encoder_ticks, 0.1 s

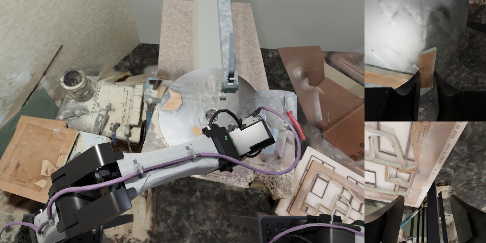R joints -98 156 66 2 0 5, -39 -600 -251, 0 -3 -100, -97 23 -1, 70. L joints -67 126 93 -35 -8 -19, 200 -121 23, 28 -28 -92, -72 -69 -1, 19. Camera 55 1 738, 32 0 -95, 1 -100 0
929,3825,2799,2069,2046,2102,70,1289,3486,3110,1649,1953,1833,19

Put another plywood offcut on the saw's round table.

929,3825,2799,2069,2046,2102,71,1282,3486,3085,1700,1938,1818,4
